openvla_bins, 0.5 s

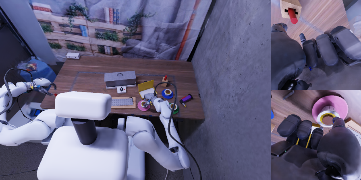R 85 110 1213, -17 58 80, -13 79 -60, 40, tips -53 -139 241, -48 -187 240, -19 -135 144, 4 -133 147, 21 -137 140. L -679 15 1157, -8 56 82, 17 -81 57, 39, tips -83 142 217, -83 191 217, -35 142 114, -14 142 109, 7 145 107. Camera 1100, 0 -60 -80

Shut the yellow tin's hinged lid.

129 111 114 128 133 134 115 128 128 128 128 128 128 128 128 128 128 128 128 128 128 128 128 128 128 128 128 128 109 128 128 128 128 128 128 128 128 128 128 128 128 128 128 128
